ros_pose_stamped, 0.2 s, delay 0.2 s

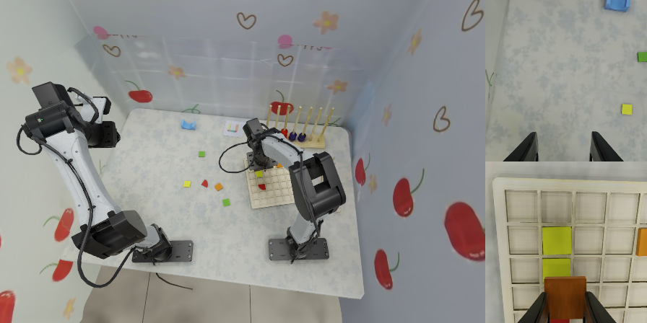R 298 -117 69, 20 -2 -98, 16 -99 5, 24. L 260 331 325, 51 1 -86, 1 -100 -1, 34. Camera -168 -46 914, 50 0 -87, -1 -100 -1
right_pose: {position: {x: 0.2977, y: -0.1166, z: 0.0686}, orientation: {x: 0.992, y: 0.083, z: 0.098, w: 0.019}}
right_gripper: {position: 0.0239}
left_pose: {position: {x: 0.2599, y: 0.3312, z: 0.3252}, orientation: {x: -0.964, y: -0.004, z: -0.265, w: 0.005}}
left_gripper: {position: 0.0343}

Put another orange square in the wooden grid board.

right_pose: {position: {x: 0.3052, y: -0.1752, z: 0.0708}, orientation: {x: 0.991, y: 0.079, z: 0.103, w: 0.028}}
right_gripper: {position: 0.0183}
left_gripper: {position: 0.0329}
